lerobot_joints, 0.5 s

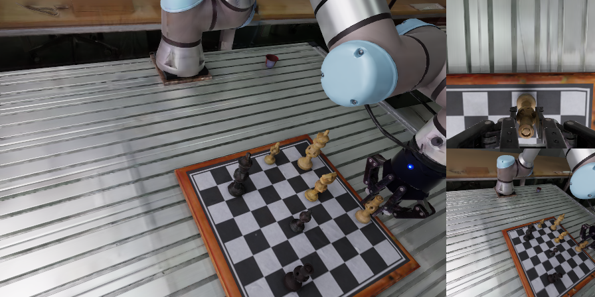R joints 94 -61 91 -121 -90 94, 637 178 73, 0 0 -100, 100 0 0, 25. Camera 722 -272 500, -55 39 -74, 42 89 16
{"j1.pos": 93.8, "j2.pos": -60.6, "j3.pos": 91.2, "j4.pos": -121.2, "j5.pos": -90.1, "j6.pos": 94.3, "grip.pos": 28}

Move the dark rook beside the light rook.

{"j1.pos": 94.0, "j2.pos": -60.4, "j3.pos": 91.4, "j4.pos": -121.6, "j5.pos": -90.4, "j6.pos": 94.6, "grip.pos": 58}
